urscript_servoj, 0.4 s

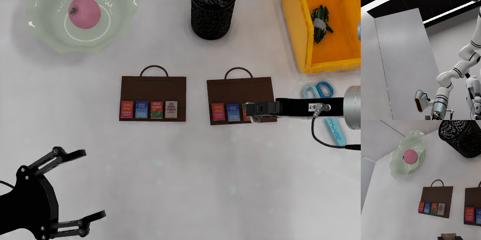R joints 26 74 -136 -75 -46 -39 155, 366 -125 144, 26 73 -64, 20 -68 -70, 20. L joints -18 -95 -13 -31 158 106 -8, 231 106 259, 23 -94 26, -92 -30 -26, 61. Camera 99 0 785, 37 -1 -93, -3 -100 0
servoj([0.4603, 1.2866, -2.3726, -1.3024, -0.8061, -0.6822, 2.7065]) # right
rq_move(174) # right
servoj([-0.3197, -1.6582, -0.2267, -0.5383, 2.7633, 1.8477, -0.1468]) # left
rq_move(4) # left

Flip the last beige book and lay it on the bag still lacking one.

servoj([0.6891, 1.2293, -2.6978, -1.3843, -1.0184, -0.3423, 3.0824]) # right
rq_move(195) # right
rq_move(0) # left
